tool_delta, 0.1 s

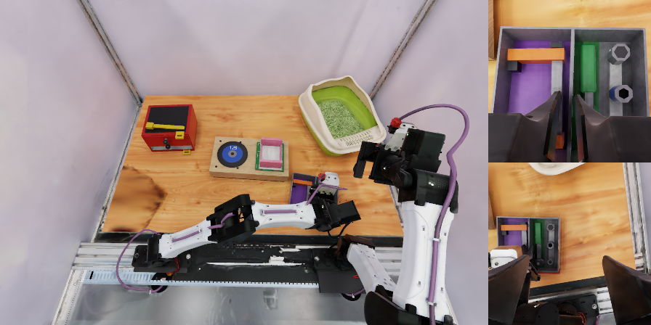R 365 598 320, 13 71 69, 98 0 -19, 86. L 248 815 326, 14 53 83, 98 4 -19, 18. Camera 854, -1 86 50, 100 2 0

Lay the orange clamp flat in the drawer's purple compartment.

R500500500500500500501 L496504499498498500500
